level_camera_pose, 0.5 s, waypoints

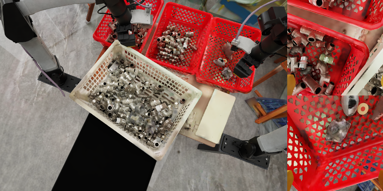R 420 623 313, 0 100 3, 65 -3 76, 93. L -39 588 438, 29 95 8, 0 9 -100, 93. Camera 769, 1 96 27, 100 -1 0
R605656328500600503565497576093 L490647360529595508500509400093

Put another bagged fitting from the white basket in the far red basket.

R605651329499600509565493575094 L490647360529595508500509400094
